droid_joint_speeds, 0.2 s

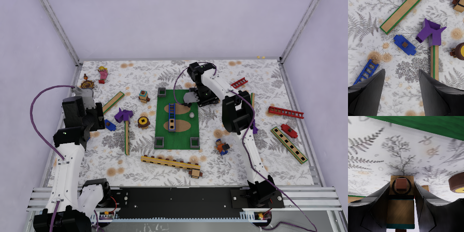R joints 24 148 132 -77 14 -81, 467 -176 19, 6 -25 -97, 96 27 -1, 31. L joints 8 53 48 -35 2 1, 269 337 171, 76 8 -64, 11 -99 -1, 52. Camera -169 11 944, 51 1 -86, 1 -100 -1

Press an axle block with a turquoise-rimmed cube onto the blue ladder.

[0.00, 0.01, 0.15, -0.15, 0.00, 0.00, 1.00, 0.00, 0.00, 0.00, 0.00, 0.00, 0.00, 0.43]
